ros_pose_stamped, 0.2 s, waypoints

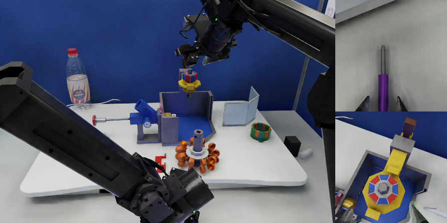R 479 -97 237, 66 25 -71, 35 -94 0, 55. L 193 -23 -39, 55 -23 -80, -41 -91 -2, 28. Camera -209 29 465, 88 -6 -48, -7 -100 0
right_pose: {position: {x: 0.4792, y: -0.0973, z: 0.2374}, orientation: {x: -0.910, y: -0.167, z: -0.374, w: 0.066}}
right_gripper: {position: 0.0550}
left_pose: {position: {x: 0.1926, y: -0.0227, z: -0.0394}, orientation: {x: 0.927, y: -0.202, z: 0.311, w: 0.055}}
left_gripper: {position: 0.0284}

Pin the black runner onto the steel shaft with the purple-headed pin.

right_pose: {position: {x: 0.4794, y: -0.0974, z: 0.2374}, orientation: {x: -0.910, y: -0.167, z: -0.374, w: 0.066}}
right_gripper: {position: 0.0558}
left_pose: {position: {x: 0.1926, y: -0.0228, z: -0.0394}, orientation: {x: 0.927, y: -0.202, z: 0.311, w: 0.056}}
left_gripper: {position: 0.0000}
